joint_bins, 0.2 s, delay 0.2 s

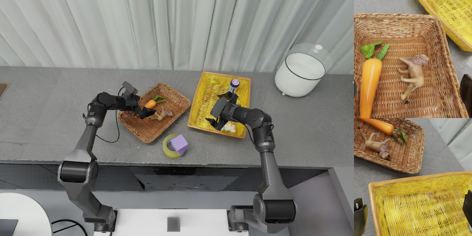R joints 1 79 -81 40 55 -78, 368 -176 230, 64 51 -58, 77 -50 40, 96. L joints -3 101 -93 -47 58 58, 435 124 163, 45 -65 -62, -77 -63 9, 110. Camera -86 -10 874, 53 -1 -84, -1 -100 1

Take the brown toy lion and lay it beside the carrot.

128 128 128 128 128 128 212 128 128 127 129 128 127 246
